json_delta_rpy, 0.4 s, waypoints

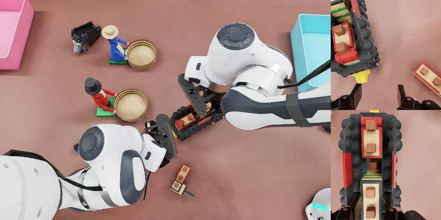R 316 -119 148, 3 0 -100, 86 51 2, 36. L 185 18 99, 22 -42 -88, -96 -25 -12, 52. Camera -4 -1 896, 36 3 -93, 3 -100 -2

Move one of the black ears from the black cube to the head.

{"right": {"position": {"x": -3.9, "y": -2.5, "z": 44.5}, "rotation": {"roll": 0.1, "pitch": 0.6, "yaw": 0.6}, "grip": 0.40}, "left": {"position": {"x": -29.3, "y": 5.7, "z": 3.2}, "rotation": {"roll": 4.8, "pitch": 2.3, "yaw": -6.8}, "grip": 0.59}}
